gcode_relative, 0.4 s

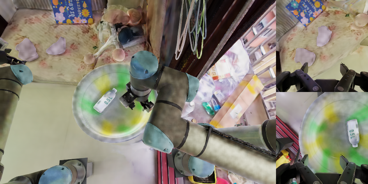R 293 -52 738, 0 0 -100, 79 61 0, 79. L 589 549 727, 59 -2 -81, -56 -73 -39, 83. Camera 81 4 1362, 39 -9 -92, -9 -99 5

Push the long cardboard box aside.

T1 G91 G1 X-48.7 Y-94.5 Z24.2 A0.0 B0.0 C-9.7 S78.2
T2 G91 G1 X0.0 Y0.0 Z0.0 A0.0 B0.0 C0.0 S83.2
